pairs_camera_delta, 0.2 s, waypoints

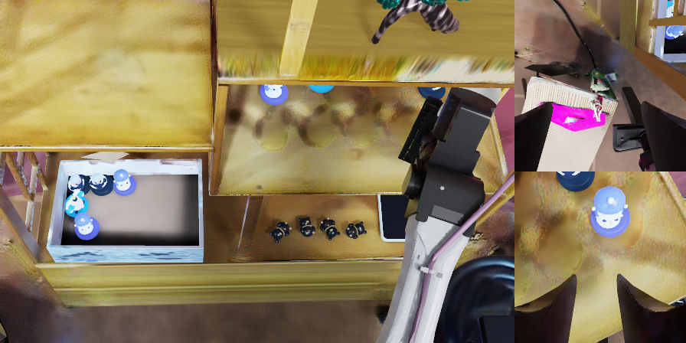R 264 -40 970, 26 -39 88, 91 40 -10, 40. L -488 19 898, -6 -2 100, 100 2 6, 87. Camera 1166, 9 -44 -90

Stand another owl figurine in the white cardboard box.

R: position x=+11 y=-8 z=+2 rotation rx=+0.4 ry=+1.6 rz=+2.2 grip=-1 | L: position x=+0 y=+0 z=+0 rotation rx=+0.1 ry=+0.0 rz=+0.0 grip=+1
